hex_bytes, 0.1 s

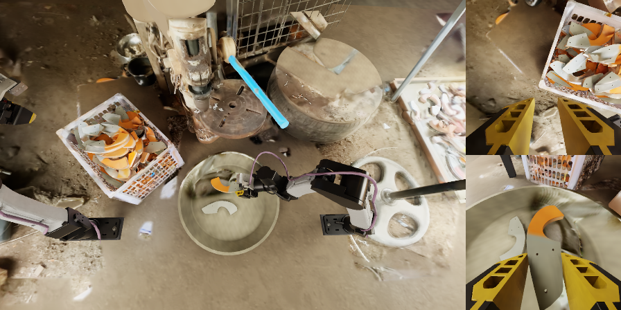R 71 837 161, -83 56 3, 6 4 100, 45. L -639 553 335, 16 93 32, 91 -1 -42, 33. Camera 927, 5 93 35, 100 -6 0

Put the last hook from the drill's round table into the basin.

78C7F28467F680180CFFF800800800800800800A42
